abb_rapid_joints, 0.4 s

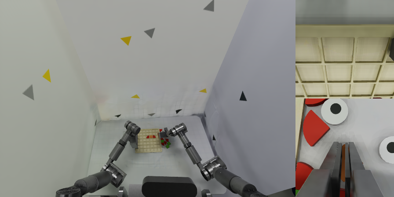R joints -56 99 62 -72 2 83 17, 589 -61 20, 40 10 -91, 23 -97 -1, 2. L joints -116 -104 121 -84 -8 108 -132, 511 177 18, 2 -14 -99, 99 10 0, 80. Camera -55 51 1262, 64 3 -76, 4 -100 -1
T_ROB_R: MoveAbsJ [-55.8,98.9,62.0,-72.1,2.1,82.7,17.2], vmax, fine, tool0;
T_ROB_R: g_MoveTo 2.4;
T_ROB_L: MoveAbsJ [-116.3,-104.5,120.8,-83.7,-8.5,107.9,-132.2], vmax, fine, tool0;
T_ROB_L: g_MoveTo 79.9;

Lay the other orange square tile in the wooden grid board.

T_ROB_R: MoveAbsJ [-54.3,97.6,60.0,-73.0,4.0,84.5,18.8], vmax, fine, tool0;
T_ROB_R: g_MoveTo 33.8;
T_ROB_L: g_MoveTo 80.0;
